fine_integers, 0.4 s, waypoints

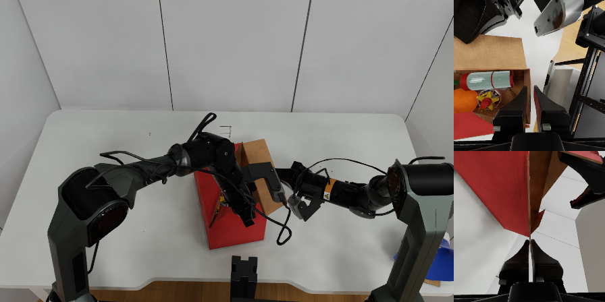R 347 -108 142, 50 82 -27, -7 34 94, 3. L 229 -35 157, -9 -35 -93, -96 -23 18, 12. Camera -235 9 980, 62 1 -79, 2 -100 0
34680,-10822,14211,3311,21626,15380,285,22874,-3492,15689,22232,-16964,2017,1194

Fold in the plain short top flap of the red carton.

34940,-10970,14299,3525,21596,15374,0,22637,-3643,16037,22260,-16649,1914,3436
